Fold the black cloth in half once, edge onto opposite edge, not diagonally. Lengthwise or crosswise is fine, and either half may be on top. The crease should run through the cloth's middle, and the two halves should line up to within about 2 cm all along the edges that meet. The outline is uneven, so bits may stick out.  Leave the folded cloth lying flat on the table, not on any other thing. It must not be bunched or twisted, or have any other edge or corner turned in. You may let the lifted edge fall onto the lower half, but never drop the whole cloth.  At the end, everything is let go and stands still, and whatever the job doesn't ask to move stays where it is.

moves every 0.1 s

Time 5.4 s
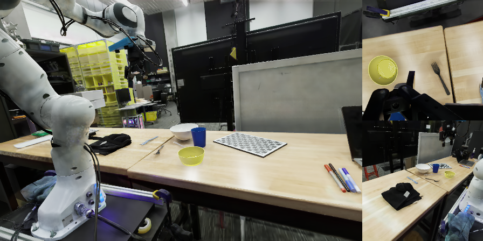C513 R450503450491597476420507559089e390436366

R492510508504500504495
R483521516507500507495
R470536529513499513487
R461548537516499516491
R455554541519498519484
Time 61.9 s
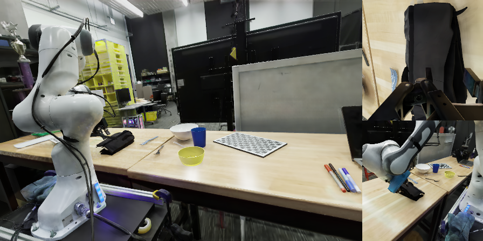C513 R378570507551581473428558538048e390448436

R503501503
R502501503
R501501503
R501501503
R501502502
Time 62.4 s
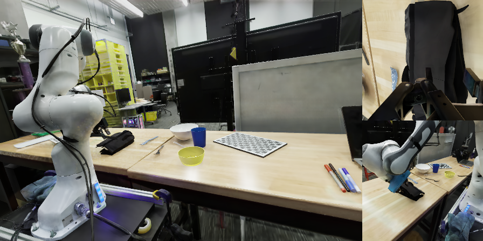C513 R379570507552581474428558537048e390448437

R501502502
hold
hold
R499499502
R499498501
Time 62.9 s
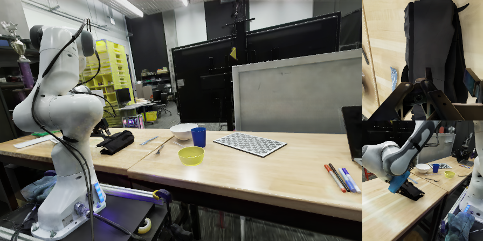C513 R379571508552581473428559537048e390448437

R499498501
hold
hold
hold
hold
R509494498504501508490
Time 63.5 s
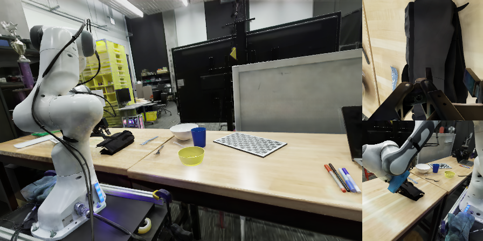C513 R379570508553581473428559537048e390449437

R518488496508502516490
R531482489513502526487
R542476480516501531495
R548476471518500532493
R550479465519499530500
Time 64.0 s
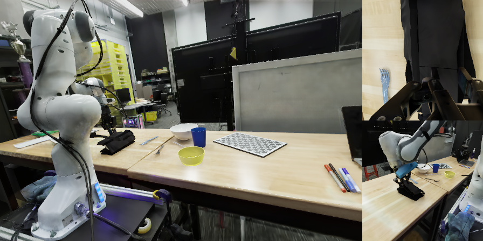C513 R388568509526595482417532545033e398440424

R541489465518499525500
R532497468517499521500
R517506477512499513500
R506512485509499507500
R496515494505499502500
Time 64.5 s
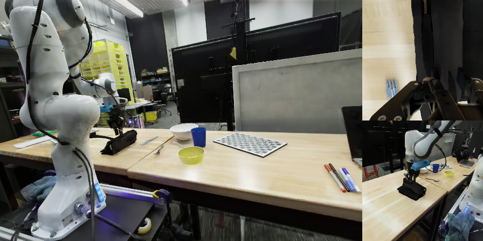C513 R399568501502600496412503548031e400434407

R491515500502499499500
R487514505500499495500
R485514508498500492500
R484514511497500490500
R484513511496501489500
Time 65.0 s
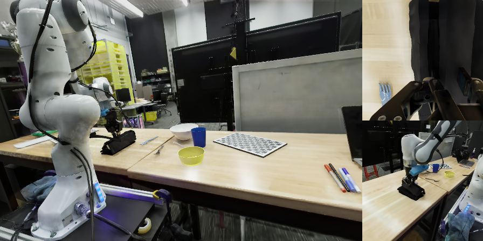C513 R395573502510599494412512546031e400435411

R488513510496501491500
R490513509496501493500
R495511507497501496500
R497508505499501497500
R499506503
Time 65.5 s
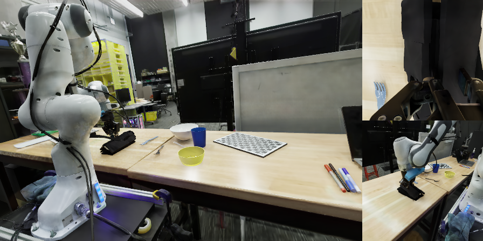C513 R392576504518598490414520546031e400437418

R500505501
R501504501
R501504500
R501504500
R501503500
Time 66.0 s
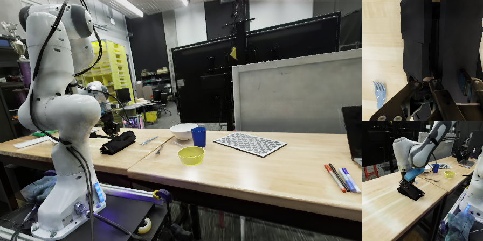C513 R391576504519598490414521546031e399438419

R501503500
R501503500
R501502500
R501502500
R501502500
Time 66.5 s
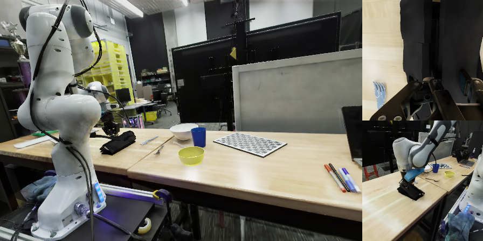C513 R391576504519598490414521546031e399438419

R501502500
R501502500
R501502500
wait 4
R500494500499500500500
R499486501
R494467503498500497500
R489450504497500496500
R480430508497500495507
R472416509497500495507
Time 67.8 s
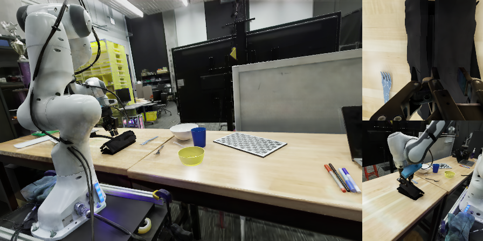C513 R390567507524596487415527545035e398437418

R468413507498500496508
R468416504498500497500
R473432500498501498500
R478446497
R485465494
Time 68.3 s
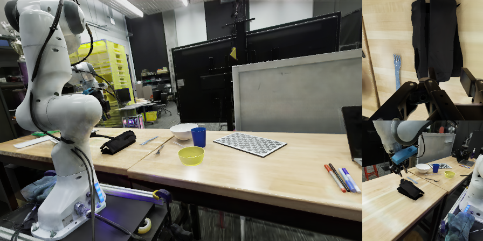C513 R382543511530595486417533545040e396436413

R489478492
R491485491
R491487490
R491488491
R493488492
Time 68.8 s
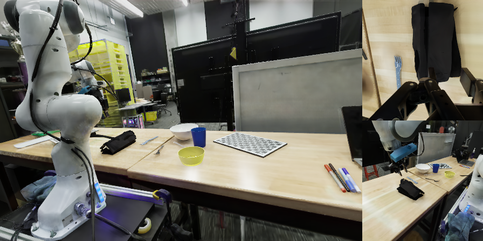C513 R381541510529595485417533545040e395435412

R496490494
R499493496
R501497498
R502501499
R503503500
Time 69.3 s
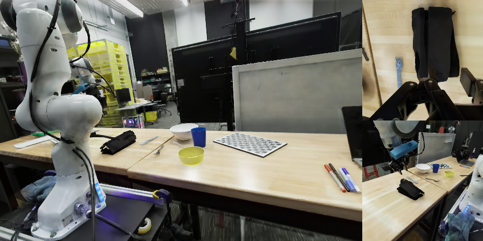C513 R380538509528595485417532546040e395435410

R502504500
R501504500
R500503500
R499502501
R499501502
